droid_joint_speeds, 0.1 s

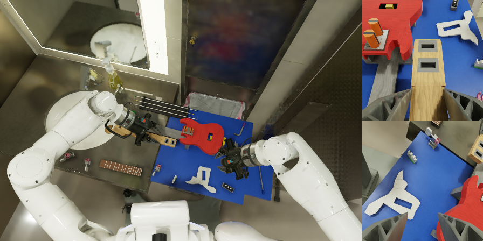R joints -66 30 76 -125 56 -3 68, 285 -198 221, 12 51 -85, 93 25 28, 28. L joints -22 -48 34 -80 -67 -1 -69, 425 41 130, -20 -67 -71, -96 28 1, 35. Camera 40 -39 1083, 44 -2 -90, -2 -100 1

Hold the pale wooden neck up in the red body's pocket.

[0.00, 0.00, 0.00, 0.00, 0.00, 0.00, 0.00, 0.66, 0.19, -0.46, -0.12, 0.81, -0.14, -0.13, -0.40, 1.00]
